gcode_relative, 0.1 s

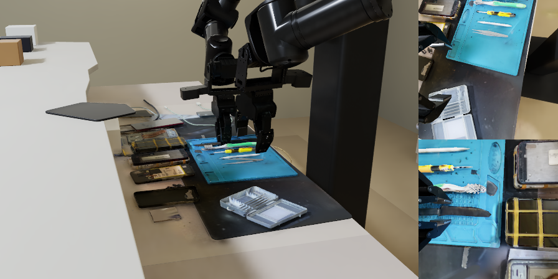R 197 -74 18, 0 0 -100, -3 -100 0, 28. L 234 241 116, 3 -17 -99, -17 97 -17, 79. Camera 612 1185 468, -27 -91 -32, -96 28 0

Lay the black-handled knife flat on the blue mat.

T1 G91 G1 X-0.8 Y-0.2 Z11.2 A0.0 B0.0 C0.0 S29.9
T2 G91 G1 X0.0 Y0.0 Z0.0 A0.0 B0.0 C0.0 S80.1
